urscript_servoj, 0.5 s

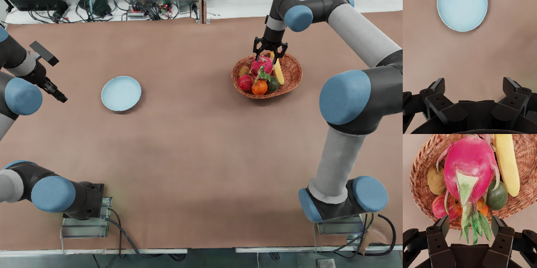R joints -170 -60 76 -90 -82 25, 578 -252 181, -30 8 -95, -28 -96 1, 60. L joints -203 -117 116 -90 -90 17, 333 530 341, 3 0 -100, -64 -77 -2, 85. Camera -101 4 1053, 36 3 -93, 0 -100 -3
servoj([-2.9624, -1.0418, 1.3250, -1.5653, -1.4347, 0.4396]) # right
rq_move(75) # right
servoj([-3.5479, -2.0417, 2.0229, -1.5730, -1.5628, 0.2891]) # left
rq_move(0) # left

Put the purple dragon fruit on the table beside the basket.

servoj([-2.9549, -1.0370, 1.4061, -1.6523, -1.4326, 0.4468]) # right
